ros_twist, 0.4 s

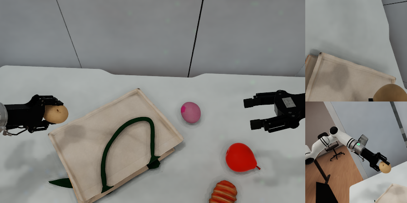R 361 -130 353, -6 95 -29, 90 -8 -42, 63. L 425 310 207, 49 -47 -74, 65 -37 66, 48. Camera 116 51 792, 51 2 -86, 4 -100 0

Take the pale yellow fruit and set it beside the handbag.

right_twist: {linear: {x: 0.001, y: 0.001, z: 0.000}, angular: {x: 0.00, y: 0.00, z: 0.00}}
right_gripper: {position: 0.063}
left_twist: {linear: {x: 0.056, y: 0.186, z: -0.162}, angular: {x: 0.25, y: 0.14, z: 0.57}}
left_gripper: {position: 0.006}
